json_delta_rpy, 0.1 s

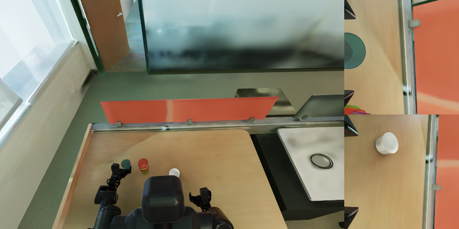R 258 -224 172, 81 13 -58, 15 -99 -1, 107. L 488 318 125, 90 -19 -40, -20 -98 1, 107. Camera -94 -27 1415, 64 -3 -77, -4 -100 1

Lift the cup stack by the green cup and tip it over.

{"left": {"position": {"x": -6.4, "y": -14.8, "z": -5.5}, "rotation": {"roll": -0.6, "pitch": -1.4, "yaw": -2.5}}}
